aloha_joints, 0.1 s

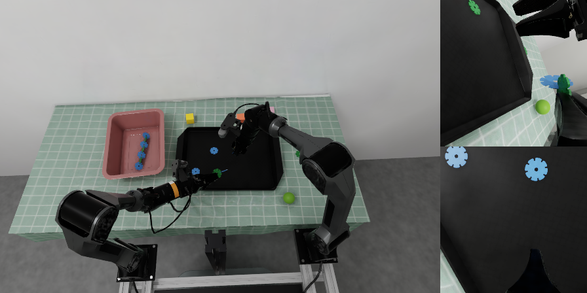R joints 27 112 -81 9 54 -34, 352 -79 108, 11 19 -98, 84 -54 -1, 47. L joints -28 91 -18 41 -57 -75, 223 27 142, 39 -88 -28, -33 -42 85, 1. Camera -111 20 932, 49 -3 -87, -8 -100 -1
[-0.493, 1.581, -0.307, 0.710, -0.991, -1.309, 0.01, 0.465, 1.950, -1.411, 0.158, 0.940, -0.598, 0.47]

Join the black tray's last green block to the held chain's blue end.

[-0.479, 1.568, -0.290, 0.730, -0.970, -1.651, 0.00, 0.420, 2.107, -1.599, 0.072, 1.028, -0.200, 0.48]
